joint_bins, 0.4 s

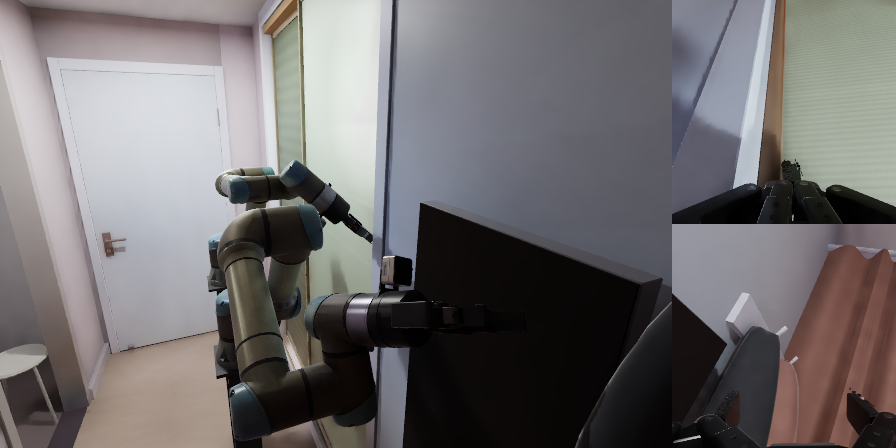R joints 0 -53 74 -227 -67 -195, 232 -1103 1557, 38 -83 40, -89 -21 40, 87. L joints 5 -55 48 -101 -44 -66, 400 -447 1415, 73 -13 -67, 17 99 0, 0. Camera -60 -1345 1765, 35 89 -29, 93 -36 0

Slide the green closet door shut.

128 128 128 128 128 128 253 128 129 126 129 128 128 1
